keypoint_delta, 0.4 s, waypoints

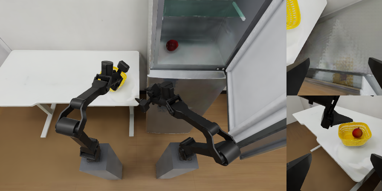R 10 686 449, -77 39 51, 59 11 80, 86. L -95 684 601, 44 48 76, 47 -84 26, 85. Camera 964, 2 84 54, 100 -3 0

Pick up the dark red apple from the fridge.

R500500500497500496503501503 L499525377497435503594464483
